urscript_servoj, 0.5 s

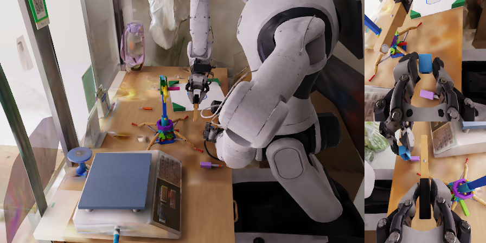R joints 35 -71 -82 -121 -13 2 -40, 264 -38 176, 2 86 -51, 100 -1 2, 20. L joints 8 -30 57 -120 60 20 25, 201 86 130, 27 -89 -38, -95 -19 -23, 24. Camera 245 1013 825, 6 -81 -58, -100 -7 0
servoj([0.6118, -1.2308, -1.4344, -2.1146, -0.2221, 0.0398, -0.6993]) # right
rq_move(212) # right
servoj([0.1310, -0.5221, 0.9869, -2.0869, 1.0405, 0.3504, 0.4428]) # left
rq_move(204) # left

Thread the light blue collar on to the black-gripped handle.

rq_move(248) # right
servoj([-0.0834, -0.4815, 1.0056, -1.9609, 1.2526, 0.1807, 0.6482]) # left
rq_move(239) # left
